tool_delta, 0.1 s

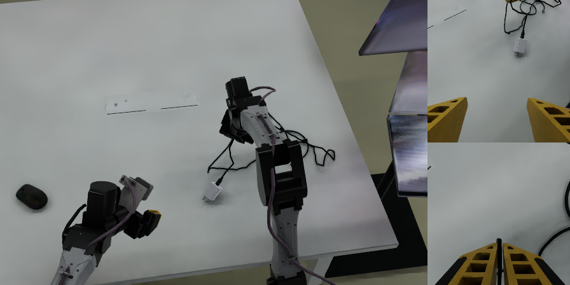R 63 1241 886, -9 93 35, 92 22 -33, 3. L -173 1162 612, 45 62 64, 82 0 -57, 65. Camera 1326, 0 82 57, 100 0 0

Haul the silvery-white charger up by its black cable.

R510515532495496502497 L500500500500500500501
